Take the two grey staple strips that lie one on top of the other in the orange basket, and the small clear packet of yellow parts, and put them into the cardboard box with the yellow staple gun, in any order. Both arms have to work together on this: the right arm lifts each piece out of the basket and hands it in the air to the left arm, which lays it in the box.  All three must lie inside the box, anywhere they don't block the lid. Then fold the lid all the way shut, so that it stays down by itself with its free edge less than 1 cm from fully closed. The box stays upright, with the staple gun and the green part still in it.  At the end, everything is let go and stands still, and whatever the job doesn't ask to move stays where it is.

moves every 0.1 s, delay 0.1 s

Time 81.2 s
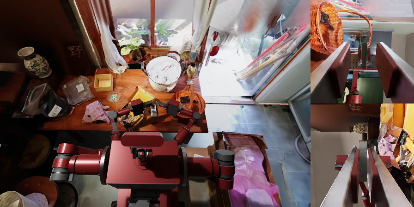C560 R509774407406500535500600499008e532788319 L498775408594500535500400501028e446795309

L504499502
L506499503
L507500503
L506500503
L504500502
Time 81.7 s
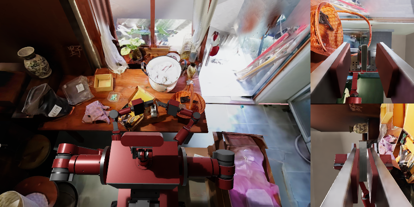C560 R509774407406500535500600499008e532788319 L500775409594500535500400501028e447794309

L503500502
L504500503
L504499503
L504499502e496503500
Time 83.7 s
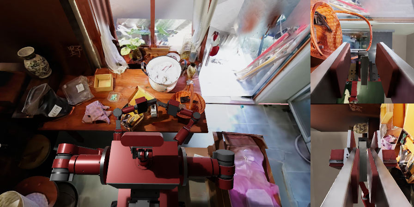C560 R509774407406500535500600499007e532788319 L506775413594500535500400500028e446795311

L501500500500500499472
L500500500500500499472
L500500500500500500492
L500500500500500500493
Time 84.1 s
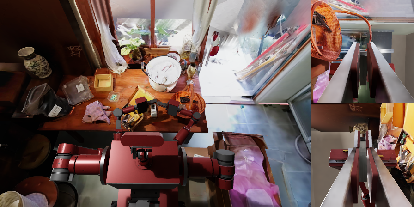C560 R509774407406500535500600500008e532788319 L506774413594500535500400500008e446795311

L500500500499500500493
hold
hold
hold
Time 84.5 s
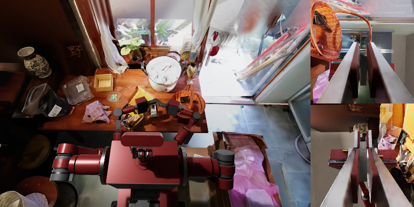C560 R509774407406500535500600499008e532788319 L506775413594500535500400501008e446795311

hold
R500500500499501500519
R500500500499501500519
R500500500500500500506
hold
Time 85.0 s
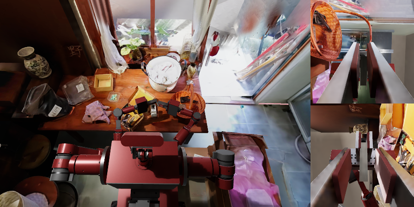C560 R509774408407500536500600499026e532788319 L506775413594500535499400501008e446795311

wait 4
R512500495 L487501496499499503492
R524500491 L475502492497499507492
R529501482501502496500 L473506496495499512493
R530501474503503493500 L475509500494498515493
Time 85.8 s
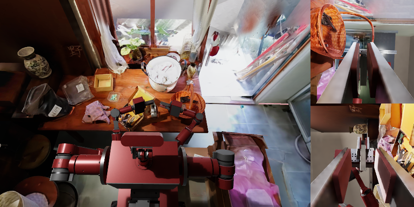C560 R515774405407501537501600499026e534790319 L500775411593508536507400505008e445795312

R531502470504504491509 L475509502494498516493
R532502468504504490509 L475509502493498517493
R531503470504504489507 L475508503493498517493
R531504474505505489500 L475508503493498516493
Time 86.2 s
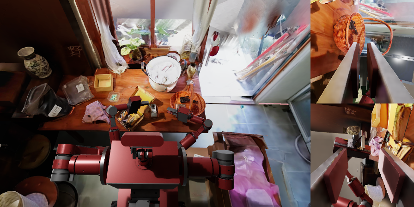C560 R530774390411513543517598505038e540796314 L488780412586537536533407516008e441794321

R531506480505505488506 L475508503494498517493
R532507485505505488505e525516492 L475509503494499517493
R532508490505506487507e527516493 L475509503493499517493
R531510494505506486506 L474509503493498517493
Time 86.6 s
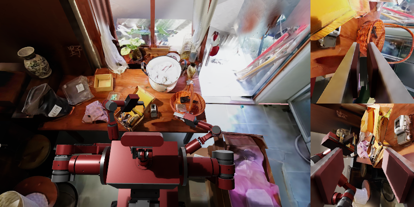C560 R541776384417524550532594509046e547801311 L479783412575557533552418525008e438792330

R531510496506506486507 L475509503493498516493
R532510497506506487505 L476510504493498516493
R531510497506506487506 L477513504493498517493
R531510498506506486505 L477516504493498517493
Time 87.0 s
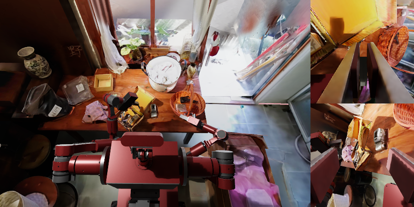C560 R554780381427535559552585513056e556805308 L469788414557577528569436534008e434788340

R531511498505506486507 L478518505493498517493
R530512498505506486506 L480520506493498517493
R528513498505506486506e518509477 L481522507493498516493
R528513498505506487505e516509474 L481524507493498516493
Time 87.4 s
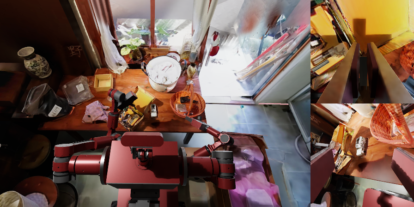C560 R567785380441544568569571515066e563809302 L460797416535591520582459541008e430785347

R526514498506505487506 L482525507493498517493
R525515498506506486505 L482526507493498517493
R524517498505506487506 L483525506493498516493
R522517499505506487505 L484525506494498515493
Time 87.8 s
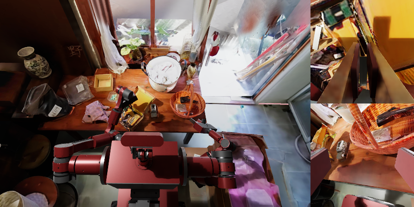C560 R578791379457548576584553514076e566811290 L453808419511599511587485546008e426783352

R521518499505506487505 L489523505496499510493
R520519499505506487500 L494523504498500505493
R520519499505506487506 L497523503
R520518499505506487505 L499522502
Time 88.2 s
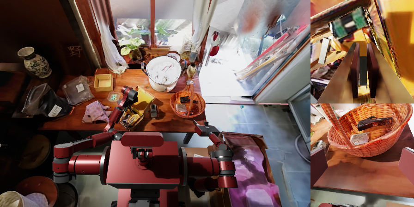C560 R588798379474549583594533509084e561810276 L449818421498600506588498548008e424782353

R520518499505506487505 L500517501
R520518499505506487500e485489466 L500513501
R511511498503504493500e494494478 L499509501
R502504498 L499507500
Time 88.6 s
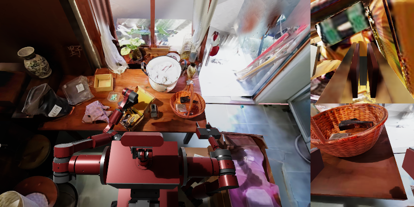C560 R596805379490546588599515503091e555807264 L449824421498600506588499548008e423784352

L500504500
hold
hold
hold
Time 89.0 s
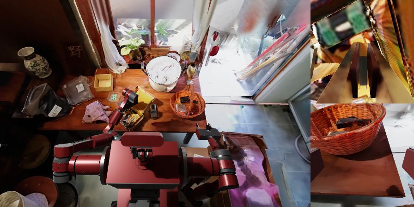C560 R596806378491547588599514502091e554806262 L449826421498600506588499548008e423785352

L500501500
L500503500
L500502500
L500501500500500500514
L500500500500500500511
hold
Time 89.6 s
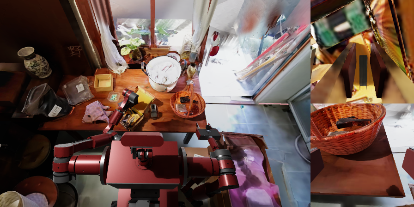C560 R596806378491547588599514502091e554806262 L449826422498600506588499548018e423785351

hold
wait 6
L500491500
L500481500
L497477502500500499500
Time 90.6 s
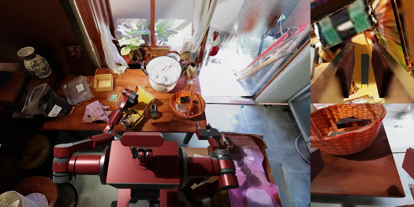C560 R596806378491547588599514502091e554806262 L449825421498600506588499548019e423784352

L495476504500500497500
L486474513500499490492
L477473520500499484492
L475476524500499482493
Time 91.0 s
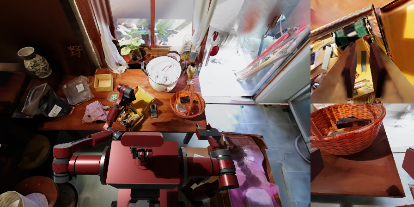C560 R596806378491547588599514502091e554806262 L445814425508600505587490548013e421781356

L478480524500499482495
L486487525500498482500
L492494525500498482500
L497500526500499482500
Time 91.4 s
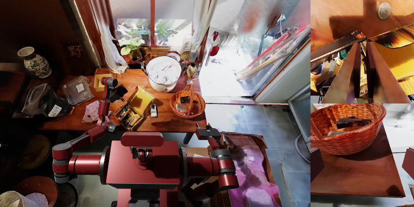C560 R596806378491547588599514502091e554806262 L438807435534594505580468550005e412776363

L500504526500499482500
L502505525500498482500
L502506525500498482500
L505508520500499483495
